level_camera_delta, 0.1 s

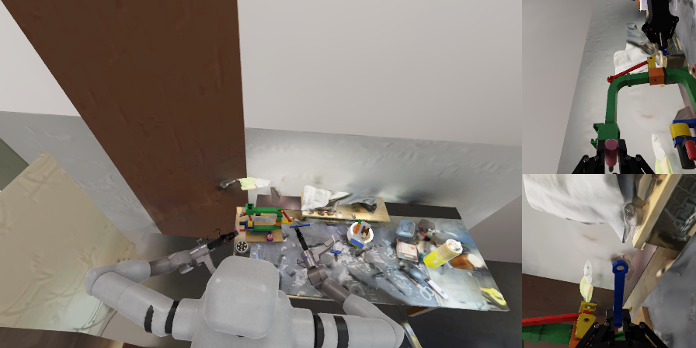R 210 1103 577, -27 7 96, 26 96 0, 9. L -95 993 490, 88 -18 44, 8 97 23, 14. Camera 1193, 2 76 65, 100 -2 0

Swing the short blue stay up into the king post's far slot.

R493504504500500499491 L500500500500500500486
